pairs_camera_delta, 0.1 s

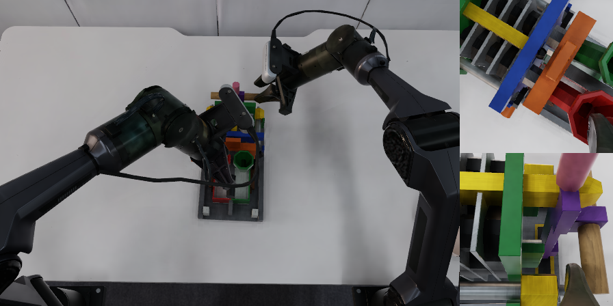R 69 -142 842, -67 25 70, 5 -92 38, 34. L -20 3 686, 29 22 93, 50 79 -34, 9. Camera 858, 0 -38 -92

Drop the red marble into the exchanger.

R: rotation rx=-0.1 ry=+0.0 rz=+0.0 grip=-1 | L: position x=+1 y=+1 z=+7 rotation rx=+0.7 ry=+0.4 rz=-0.4 grip=-9
